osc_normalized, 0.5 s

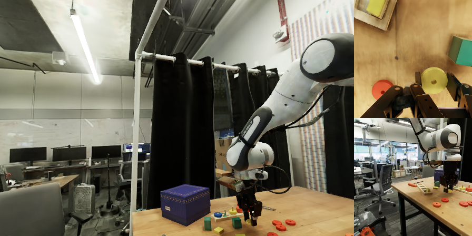R 543 -64 36, -1 0 -100, 99 -14 -1, 36. Camera -44 499 369, 91 -40 14, -40 -92 -5

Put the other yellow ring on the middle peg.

[0.423, -0.129, 0.167, 0.000, 0.000, 0.000, 1.00]
